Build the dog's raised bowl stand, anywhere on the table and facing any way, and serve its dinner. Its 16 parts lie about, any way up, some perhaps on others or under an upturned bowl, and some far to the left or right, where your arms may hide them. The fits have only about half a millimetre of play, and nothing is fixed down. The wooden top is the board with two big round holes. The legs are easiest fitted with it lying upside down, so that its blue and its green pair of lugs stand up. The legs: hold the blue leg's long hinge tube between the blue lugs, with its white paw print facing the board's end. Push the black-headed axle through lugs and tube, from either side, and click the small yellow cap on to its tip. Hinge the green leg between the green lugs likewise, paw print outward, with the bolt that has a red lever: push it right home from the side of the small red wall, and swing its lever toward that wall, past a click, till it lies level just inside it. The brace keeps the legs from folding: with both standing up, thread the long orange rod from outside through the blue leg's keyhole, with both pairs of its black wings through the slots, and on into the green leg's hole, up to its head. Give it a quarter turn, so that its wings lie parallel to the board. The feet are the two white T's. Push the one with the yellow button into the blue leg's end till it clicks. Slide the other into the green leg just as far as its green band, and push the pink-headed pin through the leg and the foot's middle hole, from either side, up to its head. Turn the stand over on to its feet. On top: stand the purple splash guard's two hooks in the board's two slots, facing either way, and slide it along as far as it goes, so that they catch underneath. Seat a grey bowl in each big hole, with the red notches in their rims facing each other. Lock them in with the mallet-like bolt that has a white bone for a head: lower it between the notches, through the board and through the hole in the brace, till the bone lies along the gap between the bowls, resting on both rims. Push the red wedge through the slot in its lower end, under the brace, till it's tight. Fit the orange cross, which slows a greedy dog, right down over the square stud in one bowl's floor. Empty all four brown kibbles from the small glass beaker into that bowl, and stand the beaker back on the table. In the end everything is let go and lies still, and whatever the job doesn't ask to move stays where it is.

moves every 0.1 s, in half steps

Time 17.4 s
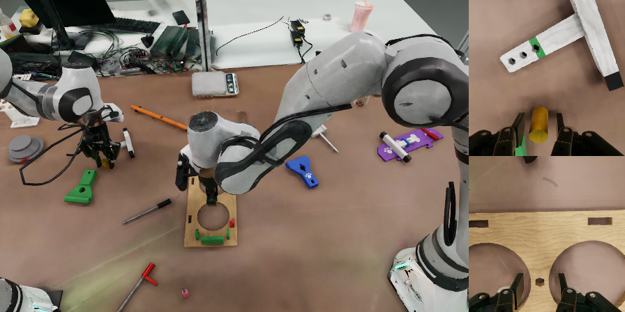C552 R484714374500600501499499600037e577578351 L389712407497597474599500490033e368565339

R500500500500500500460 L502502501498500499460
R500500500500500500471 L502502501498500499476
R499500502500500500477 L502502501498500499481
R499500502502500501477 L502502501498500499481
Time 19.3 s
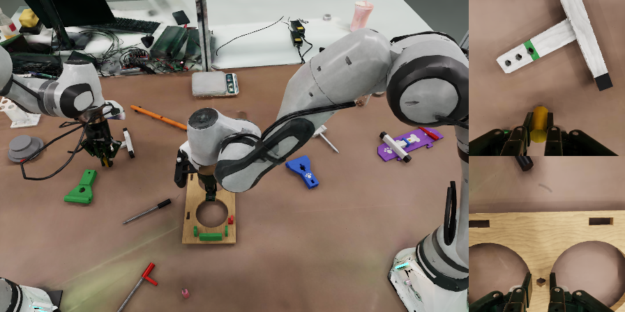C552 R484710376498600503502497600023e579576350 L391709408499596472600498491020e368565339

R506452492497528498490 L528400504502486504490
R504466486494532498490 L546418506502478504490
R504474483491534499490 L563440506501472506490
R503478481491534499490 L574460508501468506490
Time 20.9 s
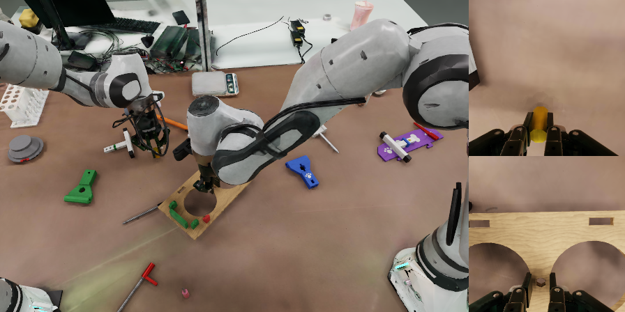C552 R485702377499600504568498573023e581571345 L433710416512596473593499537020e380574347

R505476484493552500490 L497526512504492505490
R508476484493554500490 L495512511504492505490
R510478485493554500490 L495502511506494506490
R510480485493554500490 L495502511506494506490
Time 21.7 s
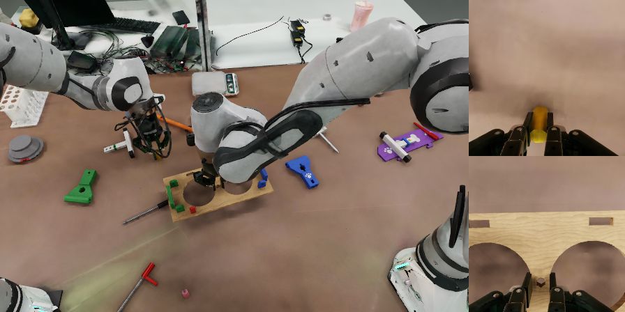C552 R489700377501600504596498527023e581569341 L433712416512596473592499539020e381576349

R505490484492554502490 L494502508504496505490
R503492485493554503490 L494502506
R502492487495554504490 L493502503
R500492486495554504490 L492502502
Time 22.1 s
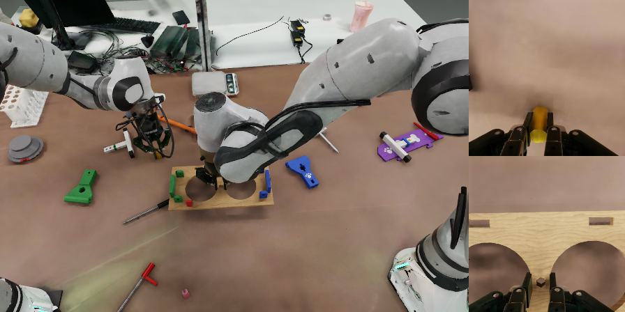C552 R491701377502600503600498500023e581568340 L434712417512596474591500541020e381576349

R499494483495554504490 L492502502
R498494484495554504490 L493502500
R498494484494554506490 L493502500
R497494486494554506490 L494502498
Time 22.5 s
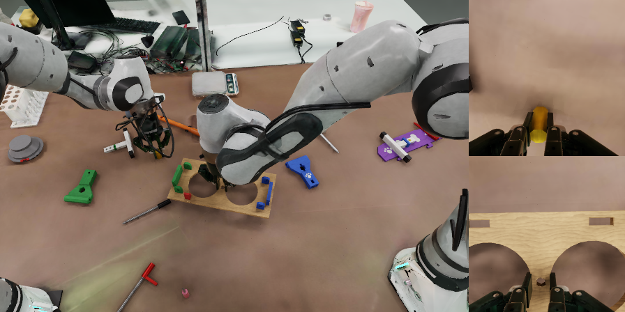C552 R492702377502600503596499473023e581568339 L434712417512596474591500541020e381576349

R497494486494554506490 L494502498
R497494486495554504490 L494502498
R496496485495552504490 L494502498
R496496485495552504490 L494502498
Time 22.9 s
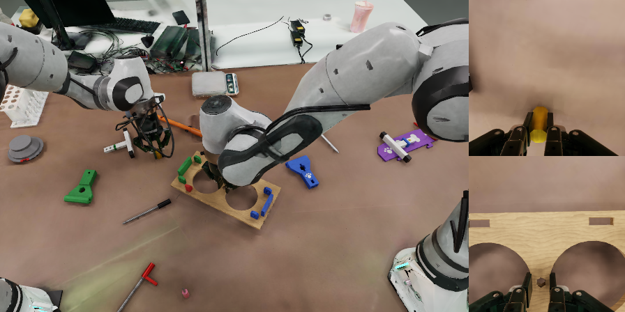C552 R493703377502600503585500448023e581568338 L434712417512596475591500541020e381576349

R496498485494554506490 L494502498
R496498485494554506490 L494502498
R494498487494554506490 L494502498
R493498486495554504490 L494502498
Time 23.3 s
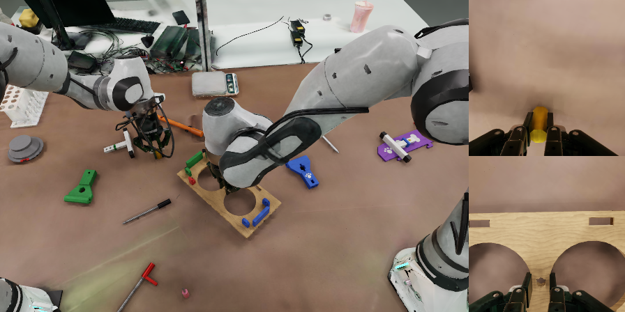C552 R494705377502600503568501427023e580568337 L434712417512596475591500541020e381576349

R493500486495554504490 L494502498
R490502486495554504490 L494502498
R490504486495552504490 L494502498
R489506488494552506490 L494502498
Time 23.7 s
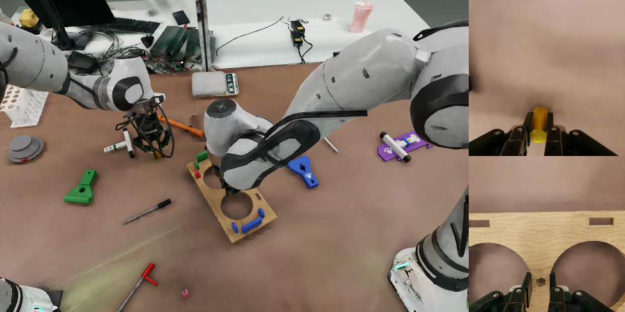C552 R495706377502600503546501411023e580568335 L434712417512596475591500541020e381576349

R486508488494554506490 L494502498
R486512488495554504490 L494502498
R483514489495554504490 L494502498
R482522488495538504490 L494502498
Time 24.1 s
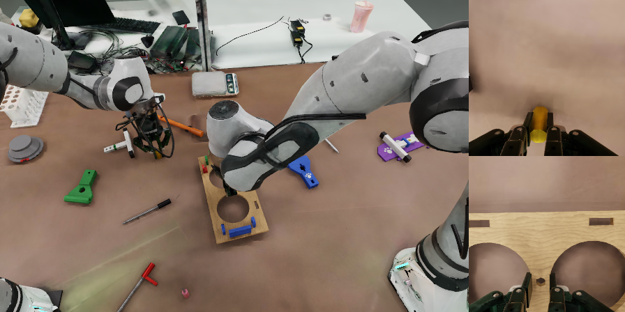C552 R496707377502600502521502402023e579568334 L434712417512596475591500541020e381576349

R479526488495524504490 L494502498
R479530491495512504490 L494502498
R478530493495506504490 L494502498
R477528495495504504490 L494502498
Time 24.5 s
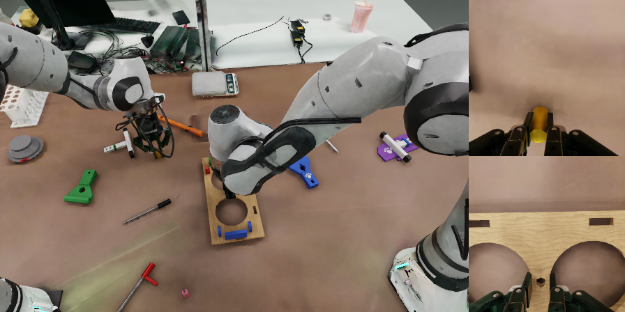C552 R496710376502600502514501401023e577569334 L434712417512596475591500541020e381576349

R477526495496504502490 L494502498
R477520495496504502490 L494502498
R477516495 L494502498
R474512495 L494502498
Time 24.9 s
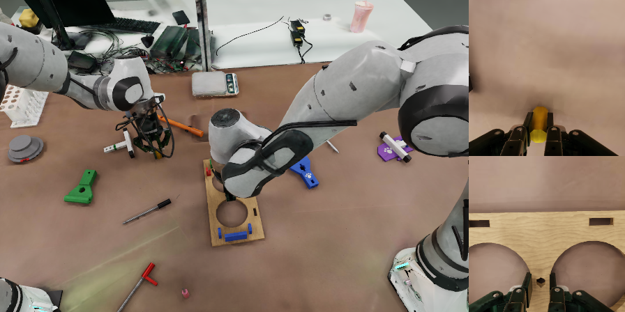C552 R497713376502600502513501401023e576570335 L434712417512596475591500541020e381576349

R474510495 L494502498
R474508495 L494502498
R474508495 L494502498
R474508495 L494502498
R474508495 L494502498
R476508496 L494502498
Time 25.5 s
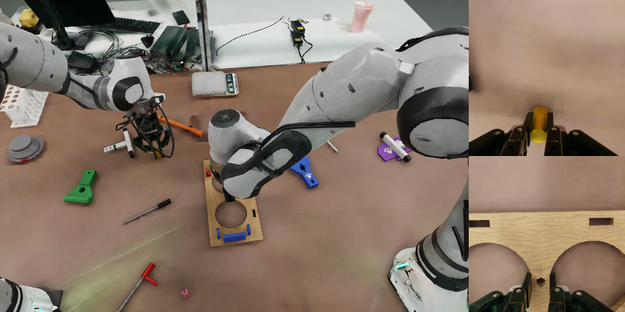C552 R496713375501600501511501401023e576571334 L434712417512596475591500541020e381576349

R479506498 L494502498
R486504503 L494502498
R495502504 L494502498
R501502503 L494502498
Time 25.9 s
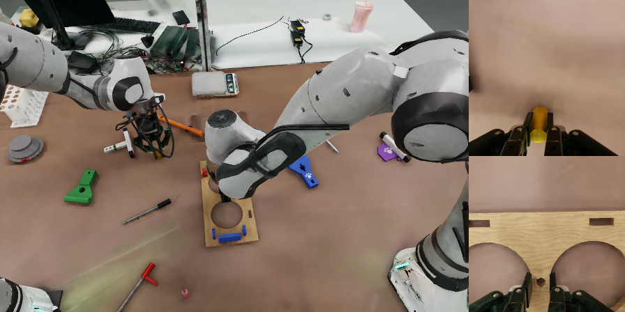C552 R493714375500600501511501401023e574572334 L434712417512596475591500541020e381576349

R504502501 L494502498
R504502501 L494502498
R506502499 L494502498
R506502499 L494502498
R506502499 L494502498
R506502499 L494502498
R506502499 L494502498
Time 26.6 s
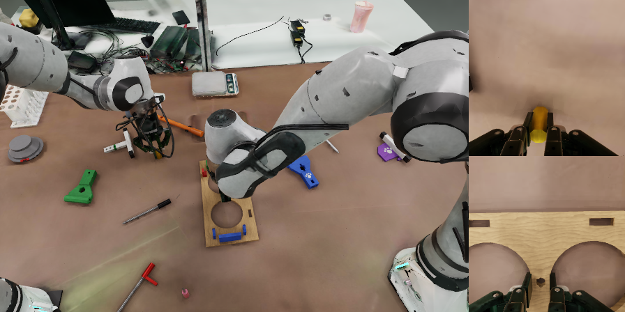C552 R493714375500600500512500401023e574572334 L434712417512596475591500541020e382576349

R506502499 L494502498
R506502499 L494502498
R506502499 L494502498
R504502498 L494502498
R504502498 L494502498
R504502498 L494502498
R504502498 L494502498
R504502498 L494502498
R504502498 L497500501
R504502498 L500500500500500500490
R504502498500500500518 L500500500500500500518
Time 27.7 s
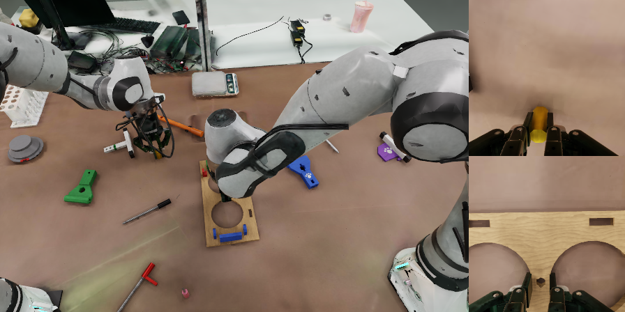C552 R493714376500600500513500401023e574572334 L434712417512596475591500541020e382576349

R504502498500500500518 L500500500500500500518
R504502498500500500518 L500500500500500500518
R498500499501500503511 L500498500500500500511
R500500500500500500500 L500500500
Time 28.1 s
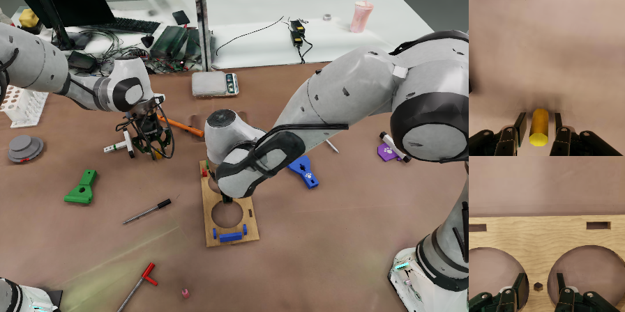C552 R494714375502600499513499401041e574572334 L433713418512596475591500541037e382577349

L500500500
hold
R500498500
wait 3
R498470499 L497470508
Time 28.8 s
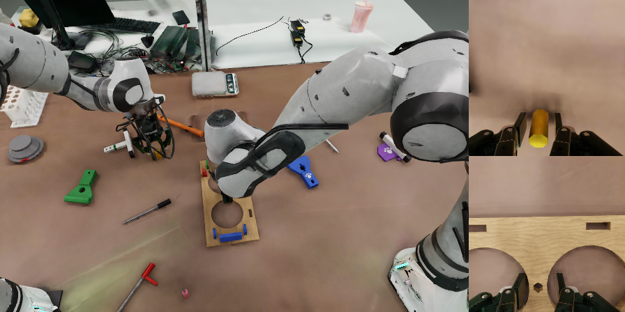C552 R494714375502600499513499401041e574572334 L433713418512596475591500541037e382577349

R498442499 L493444514
R511408502502486501514 L493412510500514500500
R518378505503472502515 L490388501499526502500
R543376511505458503514 L495390475499542502500
